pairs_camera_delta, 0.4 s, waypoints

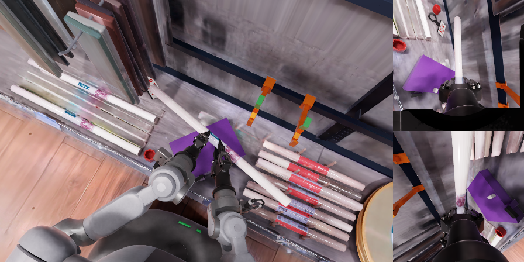R 73 46 1121, -6 -78 63, -34 61 72, 28. L 33 16 1124, 38 -41 83, 45 -70 -56, 29. Camera 1291, 0 -29 -96

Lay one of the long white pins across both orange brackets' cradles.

R: position x=+0 y=+0 z=+1 rotation rx=-0.3 ry=-0.1 rz=-0.1 grip=-12 | L: position x=-1 y=+0 z=+1 rotation rx=+0.0 ry=-0.1 rz=+0.1 grip=-10
